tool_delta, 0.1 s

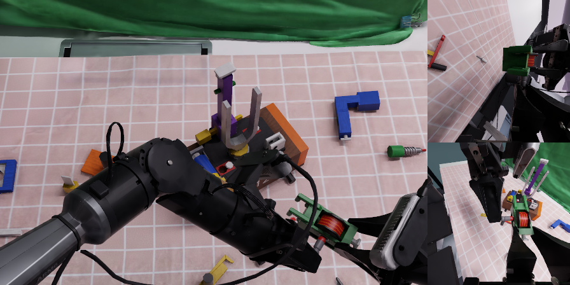R 168 651 235, -66 60 46, 53 -6 84, 32. L 109 649 210, 78 59 -23, 49 -79 -36, 9. Camera 861, 0 87 49, 100 0 0

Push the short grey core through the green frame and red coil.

R500500500500500500468 L500497500501500500491
